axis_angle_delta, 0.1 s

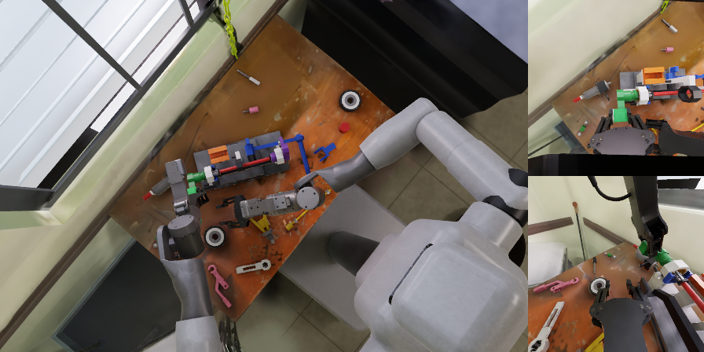R 431 162 91, 61 71 -35, 77 -64 3, 39. L 529 164 142, 33 -26 -91, -58 -81 2, 30. Camera 368 78 1330, 3 -6 -100, -78 -62 1

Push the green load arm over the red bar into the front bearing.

right gripper: 3.9
left position: 0.0 0.0 0.3; rotation: 0.24 -0.88 0.41 0.3; gripper: 0.0
